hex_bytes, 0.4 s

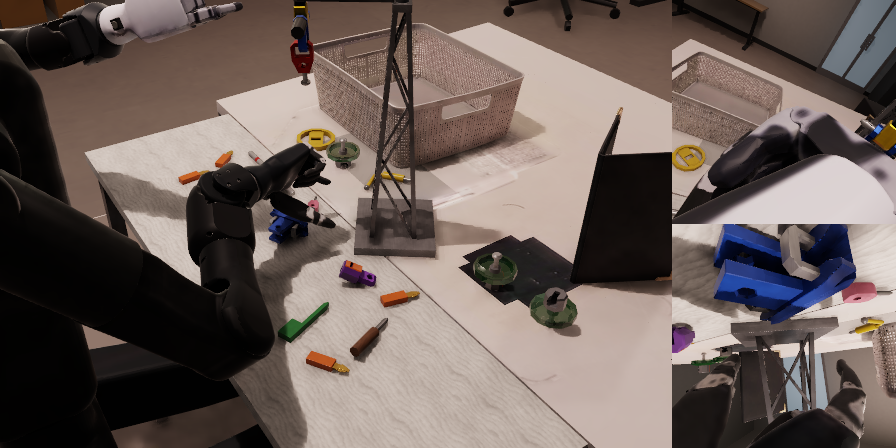R -20 627 939, 82 57 8, -3 -9 99, 86, tips 6 72 173, 7 173 175, -12 101 122, -23 102 121, -37 101 123. L -158 350 1029, 86 25 44, 51 -42 -76, 43, tips 29 102 164, 31 168 168, 30 111 106, 50 114 101, 65 118 97. Camera 683, -1 58 82, 100 1 0

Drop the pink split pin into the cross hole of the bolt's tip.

72D81E8DB8F46E87CD0028008008008008008008008008008008008008008008008008008008008008007D3800800800800800800800800800800800800800800800
